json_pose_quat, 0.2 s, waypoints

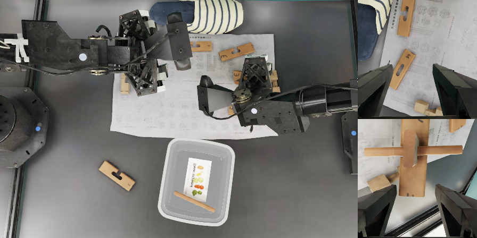R 121 -160 71, 56 -31 -77, 82 12 56, 40. L 134 72 180, 41 -38 -83, -91 -23 -34, 40. Camera -141 14 790, 22 3 -98, 3 -100 -2
{"right": {"position": [0.121, -0.160, 0.071], "rotation": [0.329, 0.657, 0.672, 0.092], "gripper": 0.040}, "left": {"position": [0.134, 0.072, 0.180], "rotation": [0.013, 0.730, -0.619, 0.290], "gripper": 0.040}}

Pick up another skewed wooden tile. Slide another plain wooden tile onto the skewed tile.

{"right": {"gripper": 0.042}, "left": {"position": [0.157, 0.079, 0.157], "rotation": [0.012, 0.714, -0.660, 0.233], "gripper": 0.042}}
